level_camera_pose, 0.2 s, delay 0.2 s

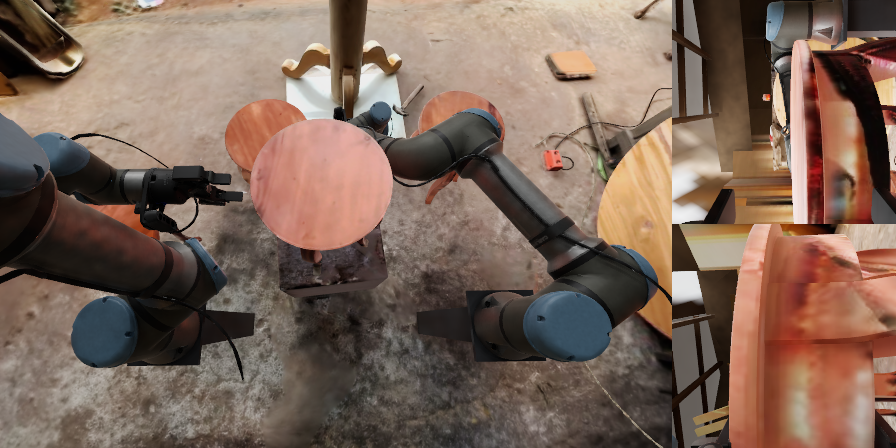R -123 1007 645, -99 -6 -14, -6 100 -2, 75. L -204 609 264, 100 2 -3, -2 100 0, 87. Camera 1428, 0 96 29, 100 0 0
R469752411401494486494600498075 L449652316600502497498600500087

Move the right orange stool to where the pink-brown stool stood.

R469753411401493486493600499039 L449652316600502497498600500088
